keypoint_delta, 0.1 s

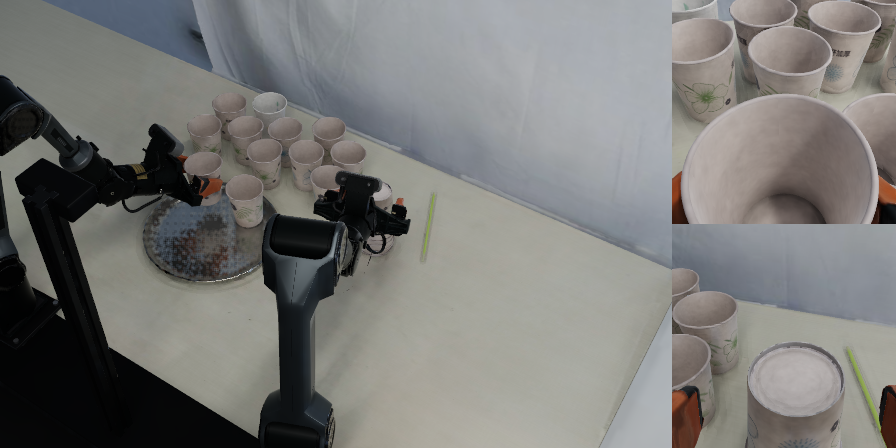R 64 1073 1079, 28 35 89, 95 0 -30, 91. L -247 1119 1192, 70 44 57, 63 -1 -77, 66. Camera 1215, 0 72 69, 100 0 0

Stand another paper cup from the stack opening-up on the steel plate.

R509508524506502499497501501 L500531503500490506508489498
